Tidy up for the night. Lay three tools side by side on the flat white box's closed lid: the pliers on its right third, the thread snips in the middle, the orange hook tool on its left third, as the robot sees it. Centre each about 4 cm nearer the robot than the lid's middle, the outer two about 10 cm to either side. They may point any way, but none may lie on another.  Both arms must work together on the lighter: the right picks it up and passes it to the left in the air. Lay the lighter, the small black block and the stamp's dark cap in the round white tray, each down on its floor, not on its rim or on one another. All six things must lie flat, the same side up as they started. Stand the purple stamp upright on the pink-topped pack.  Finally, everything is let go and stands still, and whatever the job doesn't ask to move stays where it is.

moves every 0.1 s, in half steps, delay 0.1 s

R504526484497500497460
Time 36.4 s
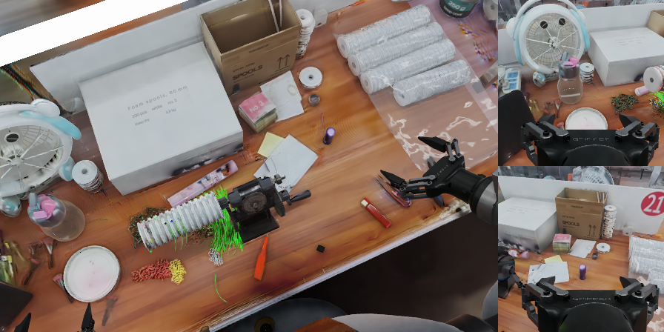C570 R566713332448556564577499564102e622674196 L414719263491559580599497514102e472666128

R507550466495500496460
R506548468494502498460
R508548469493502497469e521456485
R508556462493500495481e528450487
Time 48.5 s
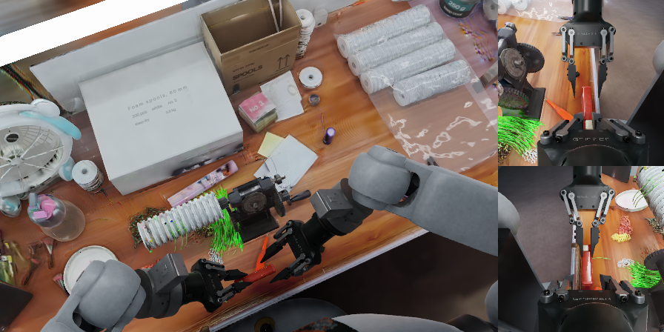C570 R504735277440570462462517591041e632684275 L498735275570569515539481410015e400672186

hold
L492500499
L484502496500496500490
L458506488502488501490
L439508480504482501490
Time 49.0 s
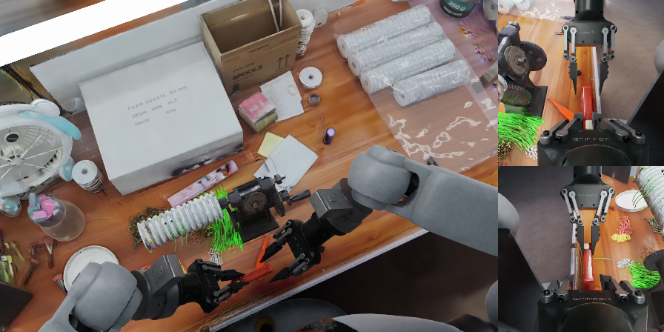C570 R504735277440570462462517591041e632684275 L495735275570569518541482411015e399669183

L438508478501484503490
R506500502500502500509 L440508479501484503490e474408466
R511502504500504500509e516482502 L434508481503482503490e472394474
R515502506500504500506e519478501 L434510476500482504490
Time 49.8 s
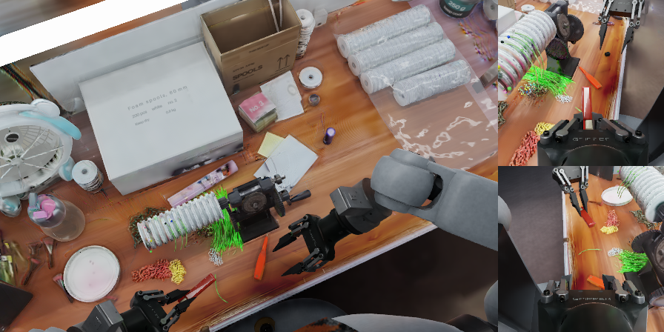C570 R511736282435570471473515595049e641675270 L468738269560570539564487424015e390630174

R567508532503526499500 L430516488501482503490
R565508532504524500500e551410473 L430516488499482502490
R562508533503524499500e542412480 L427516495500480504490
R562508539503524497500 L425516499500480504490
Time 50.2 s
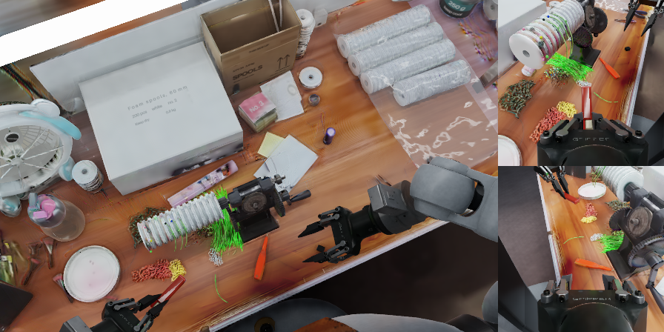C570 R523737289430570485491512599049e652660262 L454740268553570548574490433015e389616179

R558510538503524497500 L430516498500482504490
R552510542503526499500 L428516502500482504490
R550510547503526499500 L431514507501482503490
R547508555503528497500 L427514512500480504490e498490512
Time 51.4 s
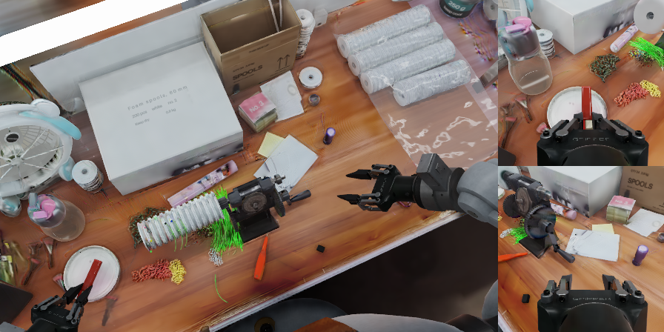C570 R545742325437572530546504589049e654657244 L414749275525571566594497467015e389616180

R512504569504524500500e493522519 L477546521
R513506565503522497500 L490538513
R512506569503524497500 L491526507
R508504568503524499500 L495512502502500501516
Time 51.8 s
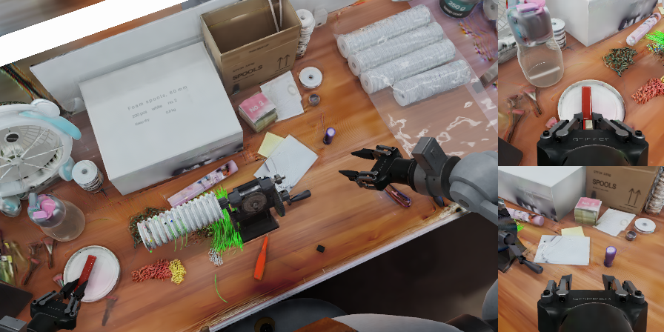C570 R548743339445572542561501579049e652662246 L410757278522571567596498471015e390627175

R508504568503524499500e488524532 L497504501500500500516
R505502543502514501500e503494536 L498500499500500500513
R501500513 L500482496500500500505
L497466490
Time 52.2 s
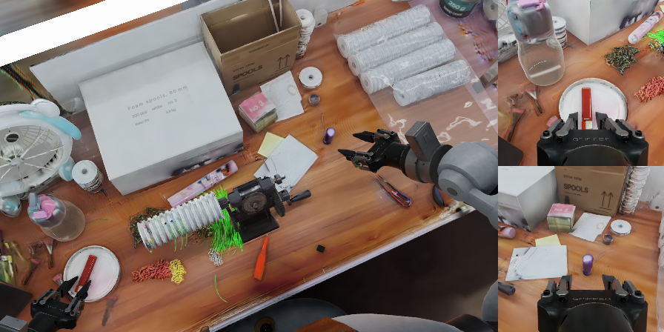C570 R549744350451571550571500571049e650666251 L409757279522571567596498471029e390628175

Re513472522 L498464489
Re516464530 L503472486
R503502497 L502478488
R501502496 L502482490
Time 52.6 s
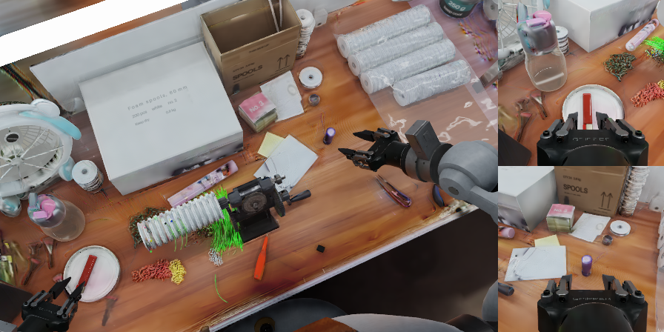C570 R550743350451571550571499571049e652662254 L408750277522571567596498471030e389617179

Re511470526 L501484492
Re513464533 L501488492
L500490494
L500490496
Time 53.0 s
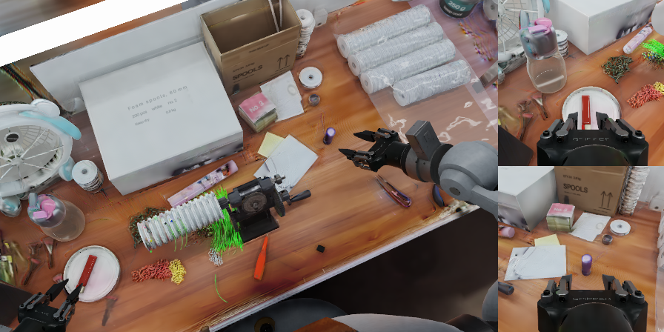C570 R550743350451571550571499571049e653659257 L409747276522571567596498471030e389612181

L500488496
Re508470529 L500488496
Re507472526 L499494497
hold
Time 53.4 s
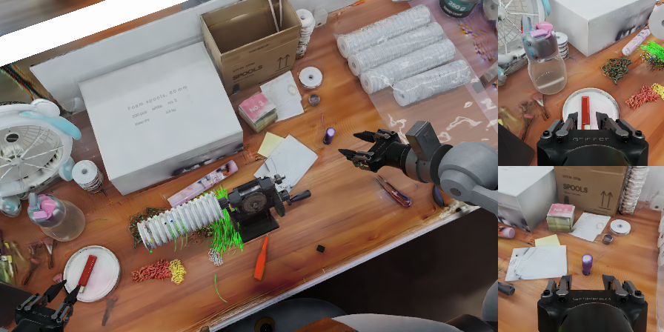C570 R550744350451571550571500570049e653657259 L408745275522571567596498471030e389609183

hold
hold
R481514521
R464530537
R474524533
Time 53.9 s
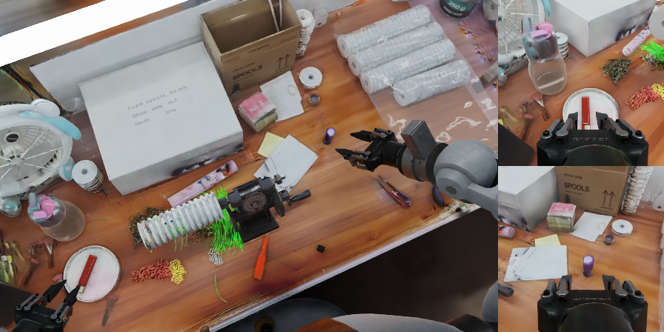C570 R547746352451571550571499571049e652659261 L408745275522571567596498471030e389608183

R482518525
R482520523e485518528
R481522521e486514531
R488520519
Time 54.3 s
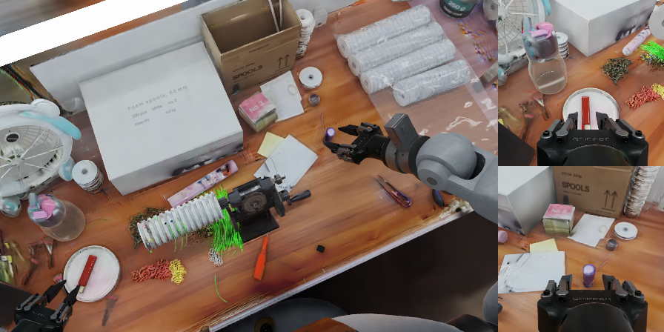C570 R543749356450571550571500571049e648666265 L408745275522571567596498471030e389608183

R495512513500502500460
R500506504500502500460
R504504501500500500462
R502504501500500500480
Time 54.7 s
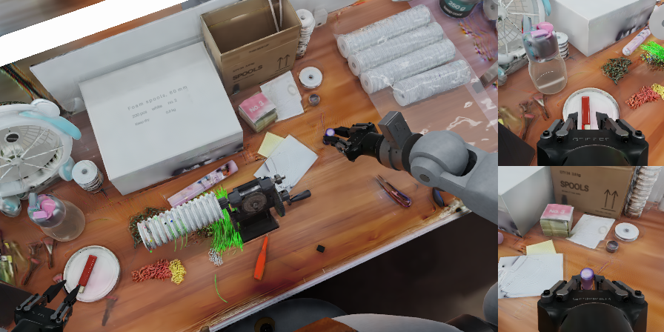C570 R541751359450571550571500571021e646669267 L408745275522571567596498471030e389608183

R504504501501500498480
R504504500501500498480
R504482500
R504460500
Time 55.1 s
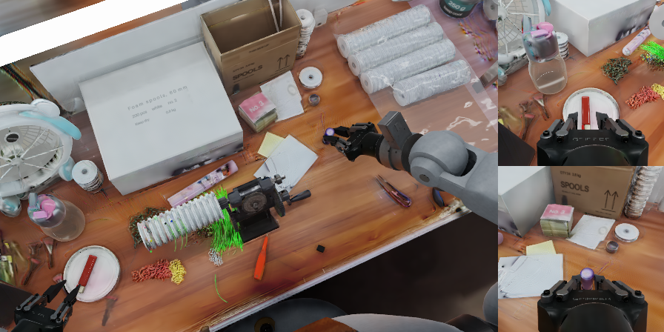C570 R540751359450571550571499571021e646669267 L408745275522571567596498471030e389608183

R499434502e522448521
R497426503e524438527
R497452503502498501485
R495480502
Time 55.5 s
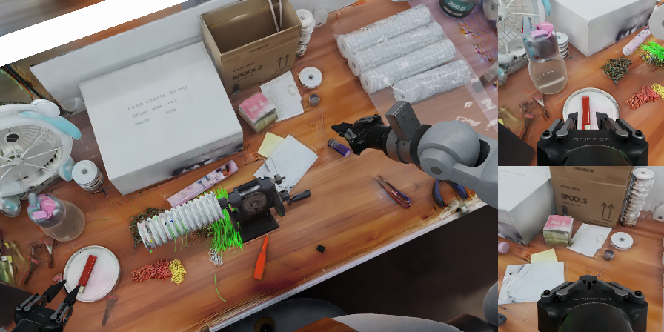C570 R541741359451571550571500570000e650660271 L408745275522571567596498471030e389608183

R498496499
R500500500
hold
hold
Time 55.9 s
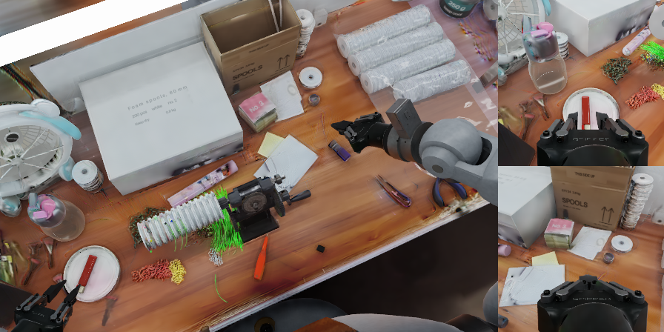C570 R541740359451571550571500571000e651658271 L408745275522571567596498471030e389608183

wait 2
R519508479500504500540
R538518457501506498540
R532518457499504497540
R525516463498504499524
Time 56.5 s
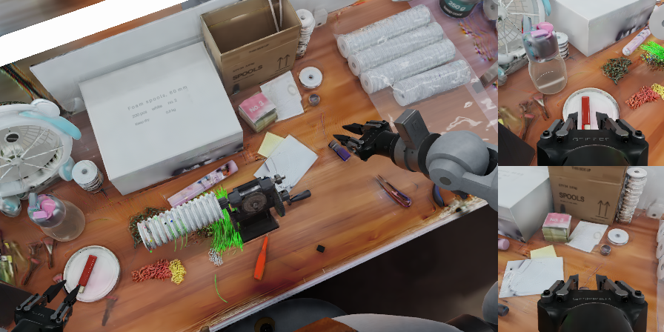C570 R546742354452571552573499568034e653653269 L408745275522571567596498471030e389608183

R525512469500504500511
R526516467
R514508482500502500500
R510508487
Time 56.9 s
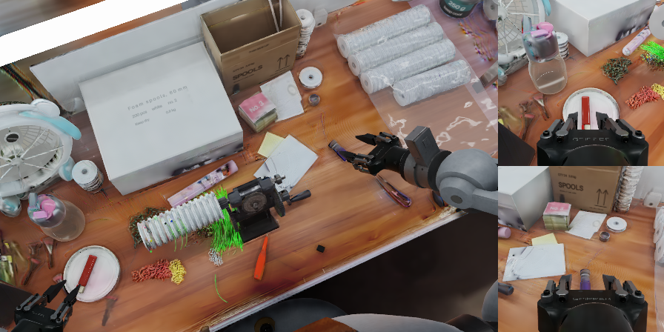C570 R551745349454571553574499567050e655646268 L408745275522571567596498471030e389608183

R508508486500502500500
R510510485
R507506488500502500500
R507504492
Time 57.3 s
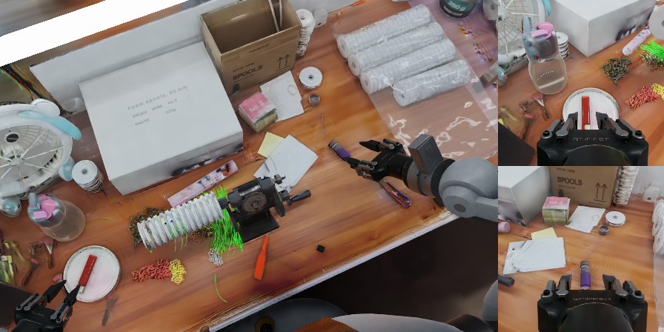C570 R553747346455571553576499566050e656645267 L408745275522571567596498471030e389608183

R505504493
R505504493
R507506492500502500500
R507504494
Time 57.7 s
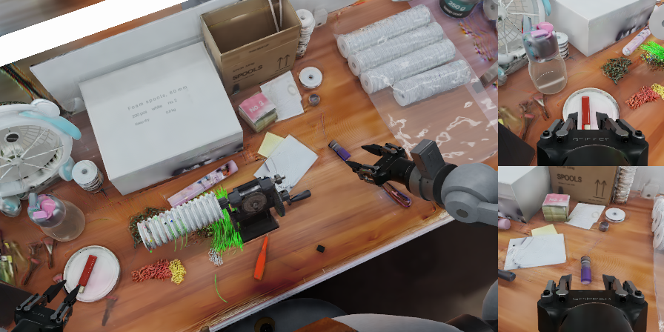C570 R554748344455571554576499565050e656644267 L408745275522571567596498471030e389608183

hold
hold
R497498501
R497498501
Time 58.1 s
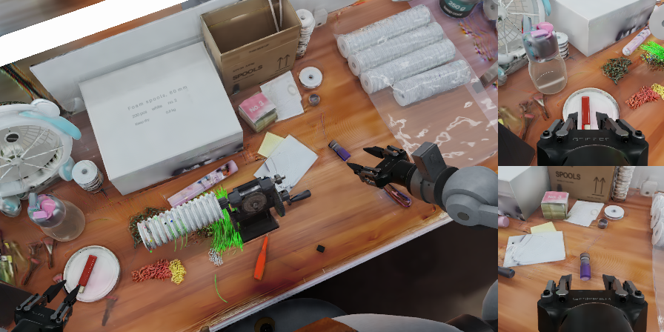C570 R555748343455572554576499565050e656644267 L408745275522571567596498471030e389608183

hold
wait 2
R485520516
R471542531
R475534531
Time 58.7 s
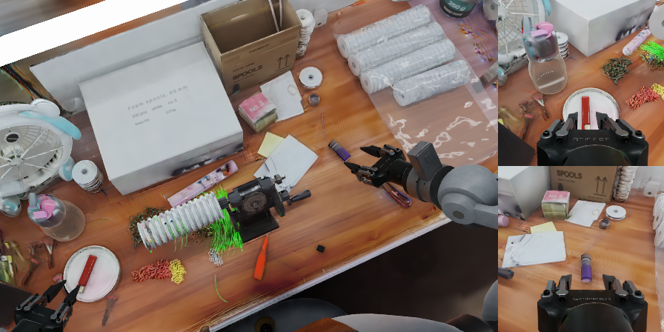C570 R553751345455572554576498565050e655649265 L408745275522571567596498471030e389608183

R485532522501500503500
R492542514
R500532506498500499460
R501512503498500499460
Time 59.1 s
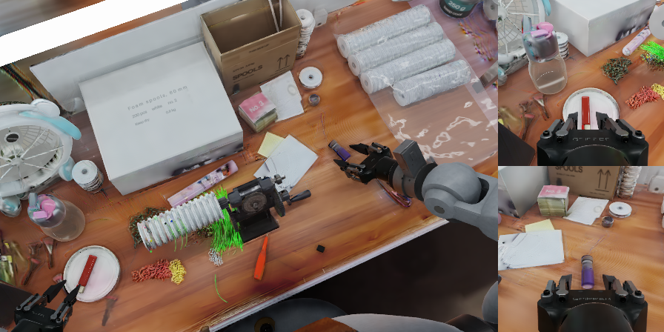C570 R550758349455571554576499565045e651660263 L408745275522571567596498471030e389608183

R500500504500500500460
R502502501500500500479
R500502500500500500480
R501502498500500500480
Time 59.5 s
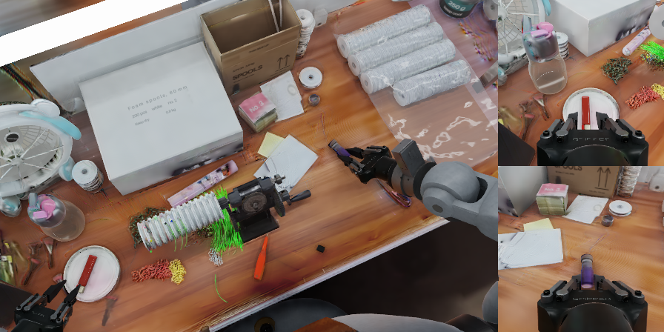C570 R549758349455571554576499565020e651661264 L408745275522571567596498471030e389608183

R501502498500500500480
R502480501
R502458501
R499436504
R496428500e516454504
R496454499e509474499
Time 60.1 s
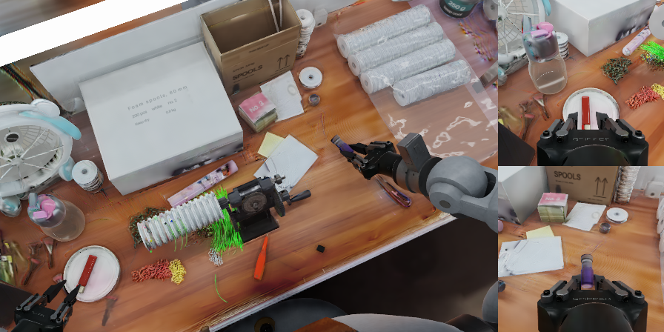C570 R550750349455571554576499565020e653656265 L408745275522571567596498471030e389608183

R498482499
hold
R499496502
R499496502
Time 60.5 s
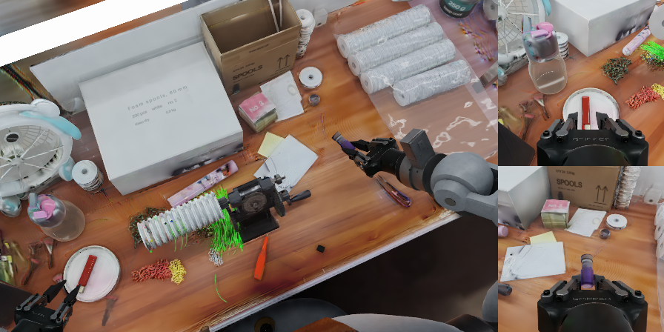C570 R550747349455571553576499565020e654653265 L408745275522571567596498471030e389608183

R499496502
hold
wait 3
R492492505492508510490
R483486511483514517490
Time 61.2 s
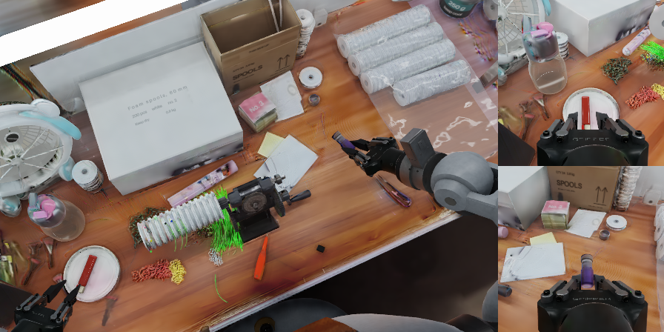C570 R549746349454571553576501565020e654653265 L408745275522571567596498471030e389608183

R480480518481518521490
R481478522480520524490
R480482518478520524490
R481482521477520521490e492518510
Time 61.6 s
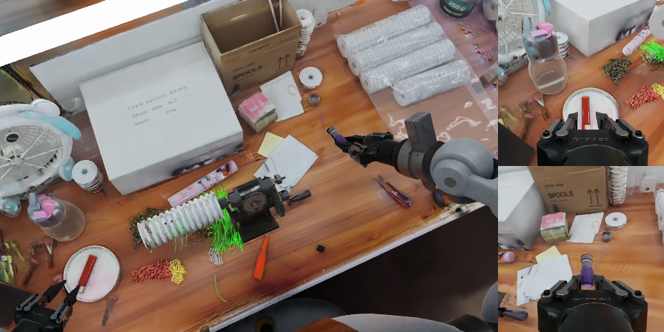C570 R545743351450572548582523552020e652658263 L408745275522571567596498471030e389608183

R479482520477520521490e491512518
R482484519478518519490
R481486516475518520490
R479484520475520520490e489512522
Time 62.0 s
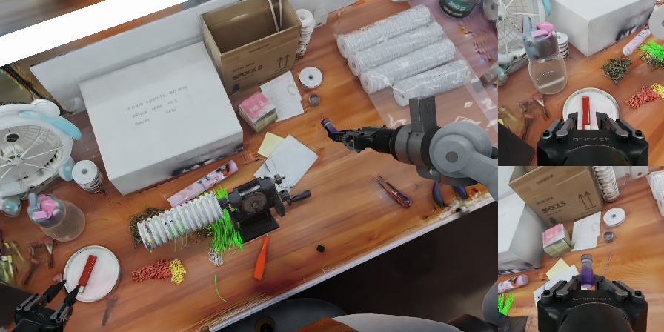C570 R540739354445572542583544534020e650661265 L408745275522571567596498471030e389608183

R479484522476520518490e490504531
R480488518475518516490
R478490517473518515490
R476488517472518517490e485512528
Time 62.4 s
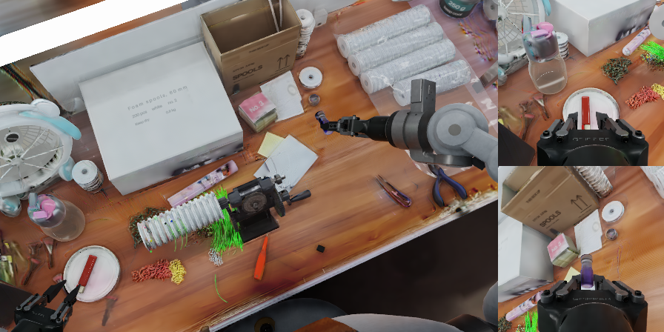C570 R536736357441572536580559512020e648665269 L408745275522571567596498471030e389608183

R474488518472520517490e487504534
R480492518472520513490
R476492517472518513490
R474490518473518515490
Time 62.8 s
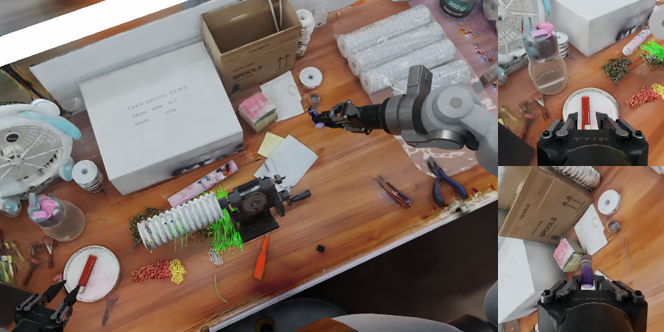C570 R531733359437573528572568486020e645668274 L408745275522571567596498471030e389608183

R473490520471520514490e477520525
R474494518470520512490e475522527
R474494518470518510490
R471494514470518510490
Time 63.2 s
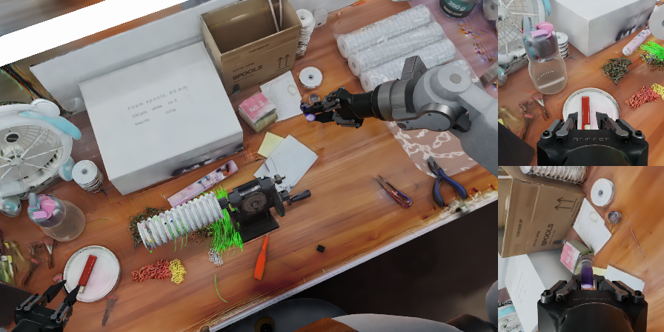C570 R526731362434572521562568461020e639673279 L408745275522571567596498471030e389608183

R472494517470520510490
R470494516469520509490e443558510
R470496516469520509490e433568506
R465490519470520512490
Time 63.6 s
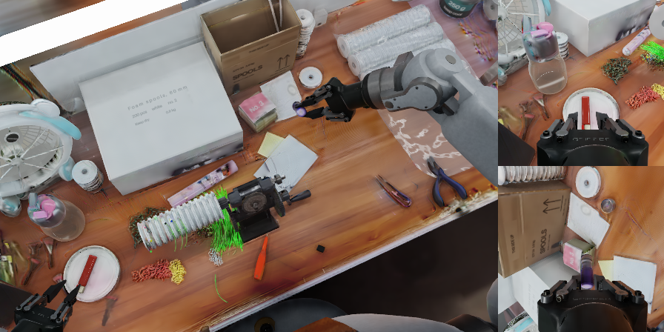C570 R522731364433573515553560441020e632680282 L408745275522571567596498471030e389608183

R471494519469520507490
R471496519468520505490e427548517
R467498513468518505490e416554512
R464492516467520508490
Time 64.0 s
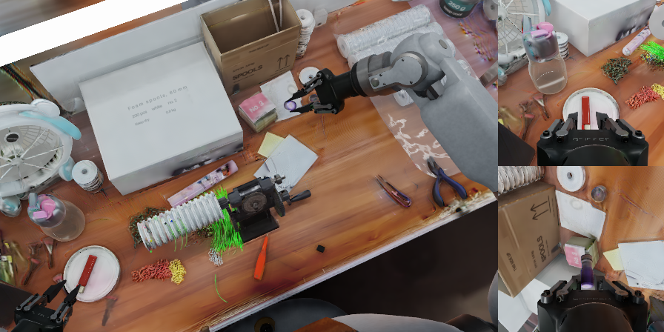C570 R516730367431573506539544419020e618690286 L408745275522571567596498471030e389608183

R469494520468522505490
R469498518469520503490e427526521
R468500511467518502490e422528519
R464496514466520504490
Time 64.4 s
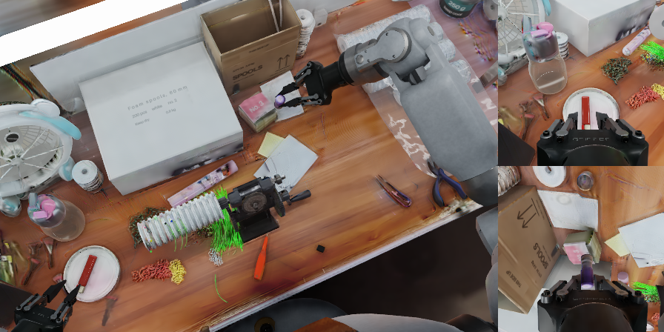C570 R510730370430572499525523406020e605695290 L408745275522571567596498471030e389608183

R465498519470520501490
R463504518468520498490
R468516511479510498490e446506518
R477522508494502500490e457510505
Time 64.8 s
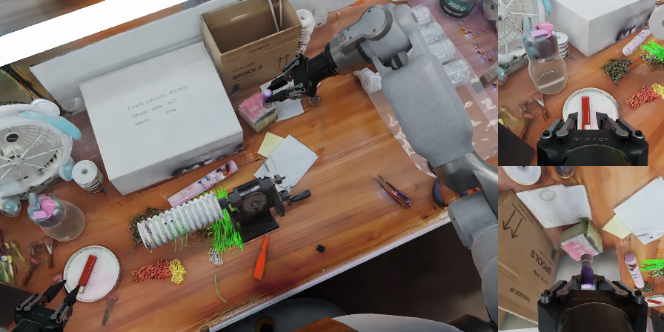C570 R504731373430571493511501401020e595696295 L408745275522571567596498471030e389608183

R481520505
R486516508
R487512506
R490508503
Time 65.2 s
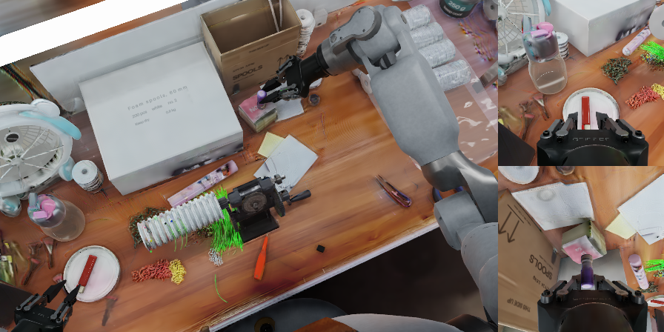C570 R501735374430571492510500401020e590698296 L408745275522571567596498471030e389608183

R494508500
R496510500
R496514500e484506496
R496516499e483508493
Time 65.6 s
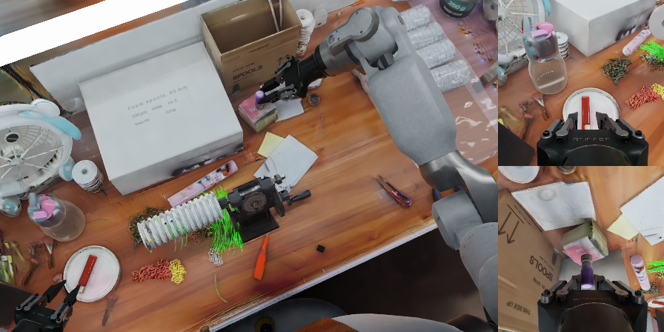C570 R501736375430571493510500401020e589698296 L408745275522571567596498471030e389608183

R494510498
R496506499
R498504499
hold
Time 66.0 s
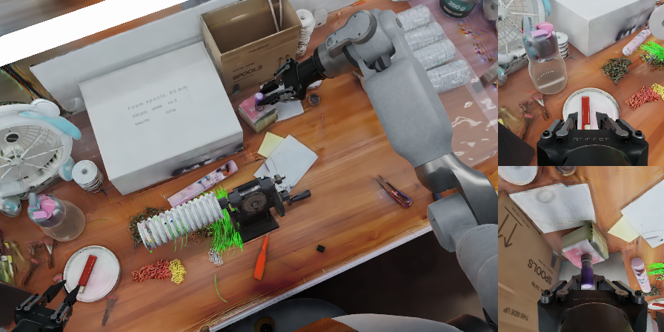C570 R500738375430571492510500401020e587699295 L408745275522571567596498471030e389608183

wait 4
R500504500
R500508500
R500508500
R498506499
R498504499
R500506500
